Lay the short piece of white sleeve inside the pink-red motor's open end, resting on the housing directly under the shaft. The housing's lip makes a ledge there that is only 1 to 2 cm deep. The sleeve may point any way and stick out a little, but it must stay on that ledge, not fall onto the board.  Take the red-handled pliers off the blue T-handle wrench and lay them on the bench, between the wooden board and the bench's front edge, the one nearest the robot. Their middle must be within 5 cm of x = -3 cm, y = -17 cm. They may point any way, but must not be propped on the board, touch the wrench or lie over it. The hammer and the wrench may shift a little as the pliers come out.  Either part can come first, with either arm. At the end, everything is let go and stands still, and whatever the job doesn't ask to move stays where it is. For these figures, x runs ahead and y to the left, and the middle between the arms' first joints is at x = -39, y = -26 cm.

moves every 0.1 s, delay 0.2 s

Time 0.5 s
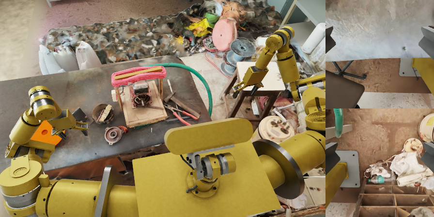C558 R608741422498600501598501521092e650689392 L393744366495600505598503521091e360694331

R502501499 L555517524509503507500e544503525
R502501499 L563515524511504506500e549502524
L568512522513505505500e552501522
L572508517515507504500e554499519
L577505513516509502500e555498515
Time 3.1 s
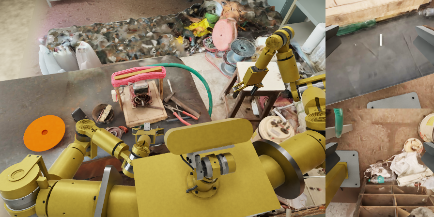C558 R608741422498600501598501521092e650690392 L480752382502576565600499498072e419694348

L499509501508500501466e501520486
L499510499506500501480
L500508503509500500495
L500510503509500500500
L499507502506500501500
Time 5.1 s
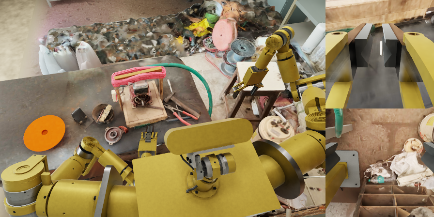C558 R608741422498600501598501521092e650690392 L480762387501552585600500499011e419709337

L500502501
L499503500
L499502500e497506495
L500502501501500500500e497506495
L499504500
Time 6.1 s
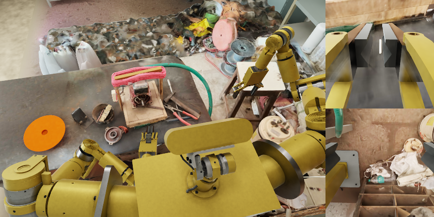C558 R608741422498600501598501521092e650690392 L480764388501551586600499499011e419711335

L500500499
L500501498
hold
L500502499
L500502499
L501502499
L501501499
L501501499
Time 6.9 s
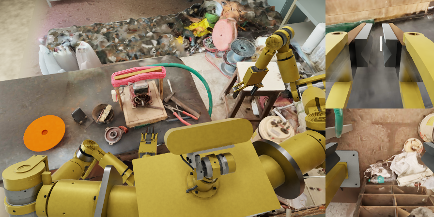C558 R608741422498600501598501521092e650690392 L480765387501551586600500499011e419712334

L501502498501501500500
L501502498
L500502499
L500502499
L501502499
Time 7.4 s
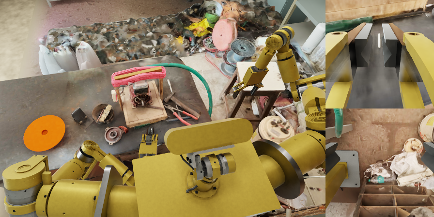C558 R608741422498600501598501521092e650690392 L481766386502550586600499498011e419712334

L501502499
L500501499
L500502499
L500502500
L500502500
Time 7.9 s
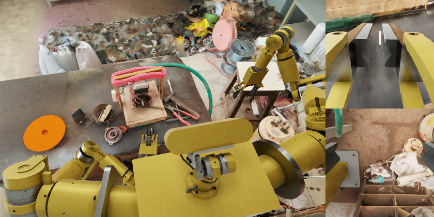C558 R608741422498600501598501521092e650690392 L481767386502550586600500498011e419712334

L500502500
L500502500
L500502501
hold
L500501500
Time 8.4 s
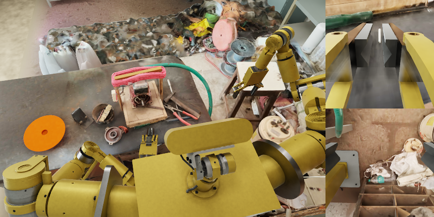C558 R608741422498600501598501521092e650690392 L481768386502550586600499498011e419713333

L500502501
L500500500
L500500500
hold
L500499500
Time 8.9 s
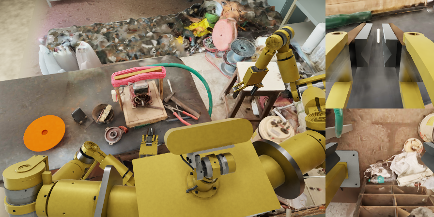C558 R608741422498600501598501521092e650690392 L481768386502550587600499498011e419713333

L500499499
hold
L500500500500500500495
L500499500500500500495
L500500500500500500495
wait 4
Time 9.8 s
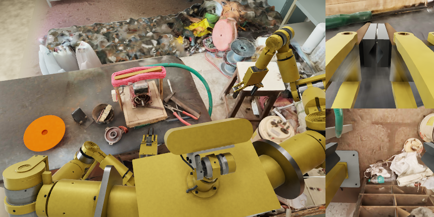C558 R608741422498600501598501521092e650690392 L481768386502550587600499498001e419712334

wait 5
L500490501
L499481502
L498471503
L496463504
L496461505
L495461505
L498477503
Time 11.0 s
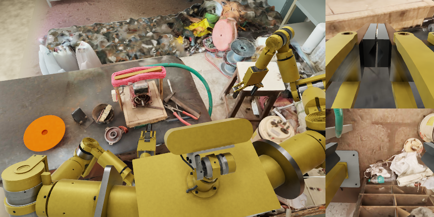C558 R608741422498600501598501521092e650690392 L478753387502550586600500498001e419709337

L501493502e498502499
Le498504497
hold
hold
hold
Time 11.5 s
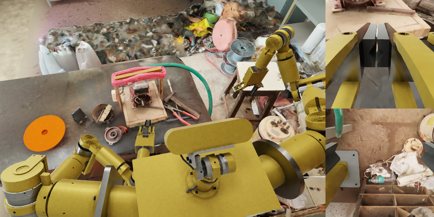C558 R608741422498600501598501521092e650690392 L478747388502550587600499498001e419707338

L499501503501499500500e501501499
L498504510503496500500e504502497
L496506519505492500500e509504494
L494507525506490501500e513506491
L491508527507488501500e515507489
L489507527508488501500e516507488
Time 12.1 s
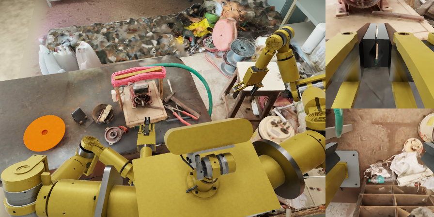C558 R608741422498600501598501521092e650690392 L476749396493544589600500508001e421709336

L488506523507490502500e514506489
L488504518506492502500e511505491
L493502510503495501500e507503494
L498501503e503501498
hold
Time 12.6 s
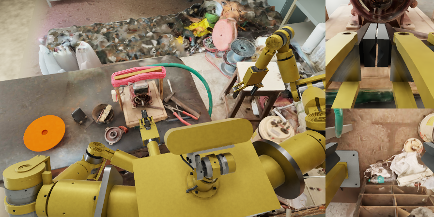C558 R608741422498600501598501521092e650690392 L470752407476533591597501525001e427711332

hold
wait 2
L500499506502500500500
L499498511504500500500
L498498512504500501500
L498499510503500501500
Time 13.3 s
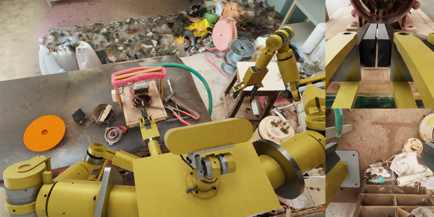C558 R608741422498600501598501521092e650690392 L470752409476532592597500526001e428712332

L498498509503500501500
L498498509503500501500
L498498507
L498499506
L498500506501500500500
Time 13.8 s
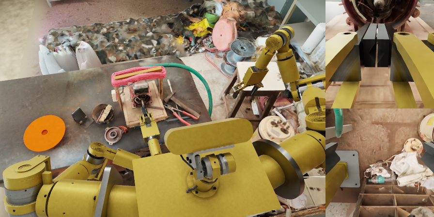C558 R608741422498600501598501521092e650690392 L470751414476526593597500525001e428711332

L498500506
L498500505
L498499505
L498500505
L498500504
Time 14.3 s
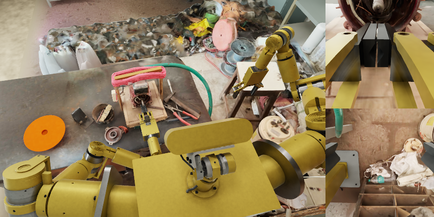C558 R608741422498600501598501521092e650690392 L469751416476525594597499525001e427711333

L499500504
L499499504
L499499503
L499500503
L498500503
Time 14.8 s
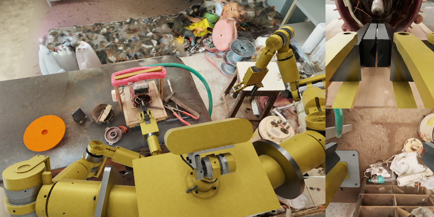C558 R608741422498600501598501521092e650690392 L469751418476525594597500525001e427710333

L498499503
L499500502
L499500502
L499500503
L499500503
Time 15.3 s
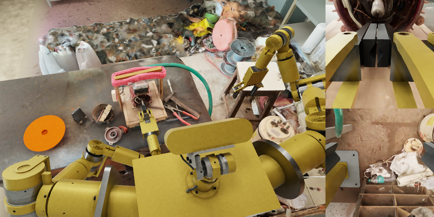C558 R608741422498600501598501521092e650690392 L469751419476525594597500525001e426710334

L499500502
L499500502
L499499503
L499499502
hold
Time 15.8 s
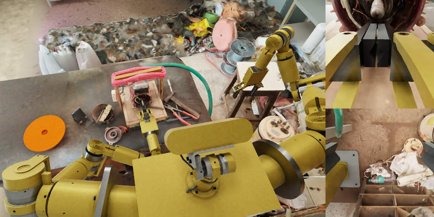C558 R608741422498600501598501521092e650690392 L468751420476525594597500525001e426710334

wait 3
L500501500501500500508
L500500500501500500508
L500500500500500500507
hold
hold
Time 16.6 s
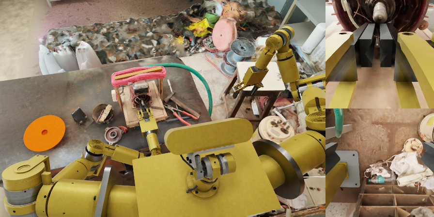C558 R608741422498600501598501521092e650690392 L468751421476525594597499525007e426710334

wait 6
L505496484e505505493
L514488454e510513482
L515490448e512514479
L510498473e506507489
L503501493
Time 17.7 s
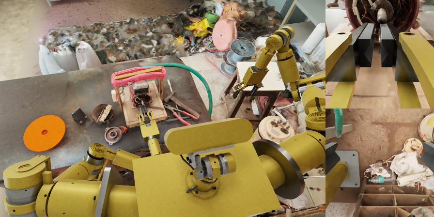C558 R608741422498600501598501521092e650690392 L472747408476524594597499525007e428712331

hold
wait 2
L499500500498500500500e500500501
L494501499496498501500e498499501
L487501498493496501500e498499502
L483501497489495501500e495499503
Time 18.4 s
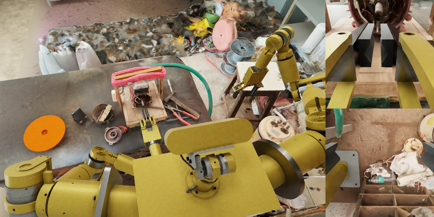C558 R608741422498600501598501521092e650690392 L470747406474527593596501526007e429714329

L480501495486495501500e494499503
L478502492484495501500e493499503
L477501490482496500500e492499504
L477500489480499499500e490500504
L478499487478501497500e489501503
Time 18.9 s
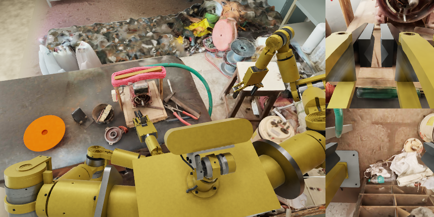C558 R608741422498600501598501521092e650690392 L459748402466550579594513532007e426713330

L479497485479502496500e490501503
L481495484481505495500e490501502
L483493484482508493500e489502502
L484492484484509492500e490502501
L485490485487510492500e491503500
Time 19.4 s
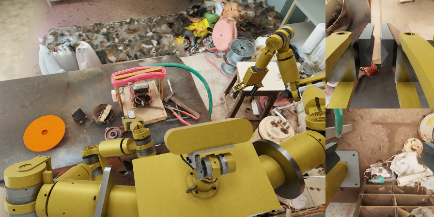C558 R608741422498600501598501521092e650690392 L448747393476579557597518517007e421714331

L486489486489511492500e492503500
L487489488492511492500e493503499
L488490490495510492500e493504498
L490492491497509493500e494503498
L491493493498507494500e495503498
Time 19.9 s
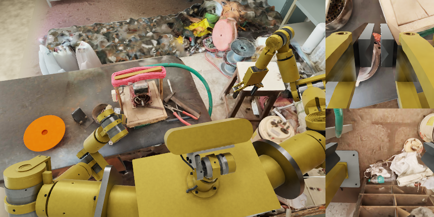C558 R608741422498600501598501521092e650690392 L442742386496590544600507495007e417715331

L493495495499505496500e497502499
L496497498500502498500e498501499
Le499501500
hold
hold
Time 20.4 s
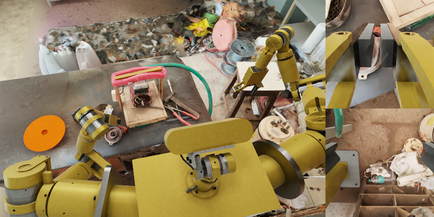C558 R608741422498600501598501521092e649690392 L438739383507591541599500484007e415716331

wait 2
R494503501501499500500e497502500
R480510503504496499500e489506500
R460517504507492499500e479511500
R439521503510488501500e469514499
R422520499513485503500e463516498
R405516491516481505500e458515496
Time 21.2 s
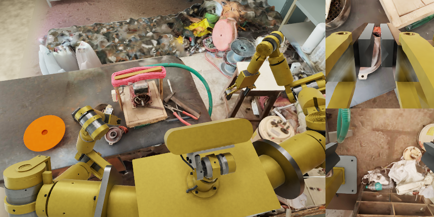C558 R597746424499600509596498528092e644693392 L438739383507591542599500484007e415716331

R396507479516479508500e456513495
R394498468516478510500e457511494
R398490458514478512500e459508493
R410485454511479512500e466506493
R434486459508484510500e474503494
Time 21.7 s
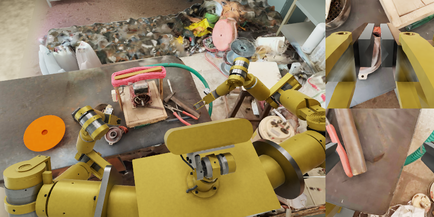C558 R547750415478591534581498558092e624699389 L438739383507591542599500484007e415716331

R461490472505490507500e485502496
R486496488502496502500e495501498
R497499497
hold
hold
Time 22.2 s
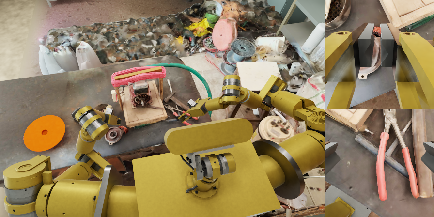C558 R523745401460584537568500573092e614701387 L438739383507591542599500484007e415716331

hold
R502505499499499500460
R504511497499499500460
R505514496500499500460
R504509497500499500470e511496504
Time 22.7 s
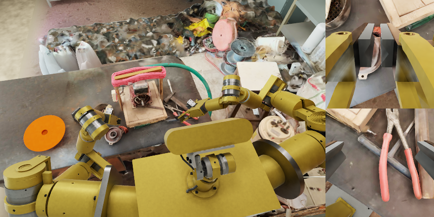C558 R522747400459584536568501574062e615701387 L438739383507591542599500484007e415716331

R505509498500500500487e512493506
R505511500
R505513497500499500500
R505513496
R506512497e511495504
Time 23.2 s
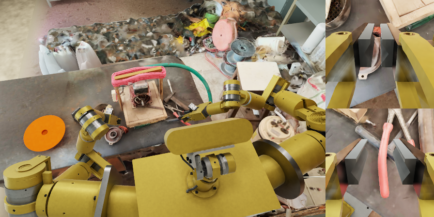C558 R524752399458583536566501575031e620701387 L438739383507591542599500484007e415716331

R504511497500499499500e510491506
R504508500
R503507501
R502508500
R501508499e506494504
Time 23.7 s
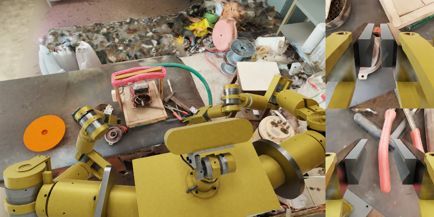C558 R525757397458583536565501576031e624700388 L438739383507591542599500484007e415716331

R501507499e505491506
R501505502
R501505501
R501505500
R501504500e504492505
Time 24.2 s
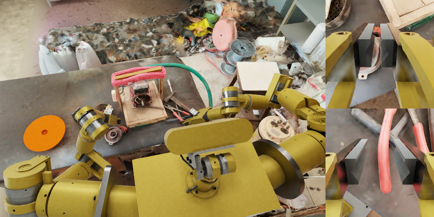C558 R526760397458583536565501576031e626699389 L438739383507591542599500484007e415716331

R500504500e503490506
R500502502
R501503501
R501503500
R501503500e503492505
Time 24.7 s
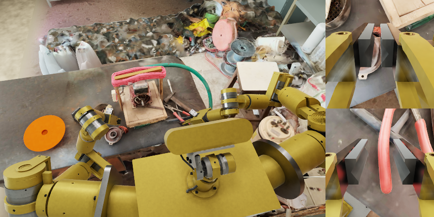C558 R526762397458583535565501576031e626697390 L438739383507591542599500484007e415716331

R500503499e502490506
hold
R500501501
R500503501
R501503500e503493504
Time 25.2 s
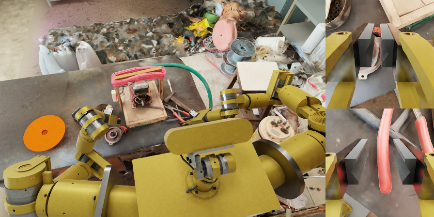C558 R526764397458583536565501576031e626695391 L438739383507591542599500484007e415716331

R500502500e502491505
R500501502
R500502500
R500502500
Re502493504
